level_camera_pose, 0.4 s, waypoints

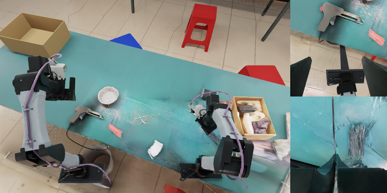R 338 907 324, 0 100 4, 84 -2 54, 0. L -374 673 409, 1 89 46, 100 0 -2, 87. Camera 978, 0 85 53, 100 0 0
R585727331500600504584498554000 L407668352501589546600500498087

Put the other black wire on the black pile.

R605734323500600499575501566000
